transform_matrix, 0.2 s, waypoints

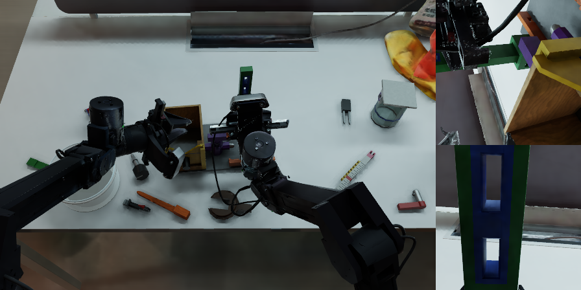R 547 -29 138, 99 16 0, 16 -99 0, 26. L 457 103 149, 53 -75 -39, -26 29 -92, 25. Camera -4 -5 852, 51 4 -86, 6 -100 0
right matrix: 0.005 0.156 0.988 0.547 0.000 -0.988 0.156 -0.029 1.000 0.000 -0.005 0.138; gripper: 0.026
left matrix: -0.805 -0.260 0.534 0.457 -0.592 0.289 -0.752 0.103 0.042 -0.921 -0.386 0.149; gripper: 0.025

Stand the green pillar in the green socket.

right matrix: 0.003 0.157 0.988 0.548 -0.002 -0.988 0.157 -0.030 1.000 -0.002 -0.002 0.130; gripper: 0.000
left matrix: -0.805 -0.260 0.534 0.458 -0.592 0.289 -0.752 0.103 0.041 -0.922 -0.386 0.149
